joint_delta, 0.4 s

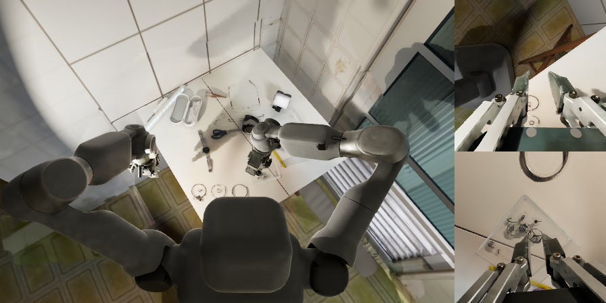R joints -127 -62 82 106 16 -2 -59, 401 -77 59, 0 0 -100, 42 91 0, 18. L joints 81 61 -27 -120 124 -8 -43, 340 316 135, 0 0 -100, 100 -8 0, 26. Camera -39 25 1252, 39 2 -92, 3 -100 -1

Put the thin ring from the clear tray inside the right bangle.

R496465522544524427509495 L500500500500500500500501
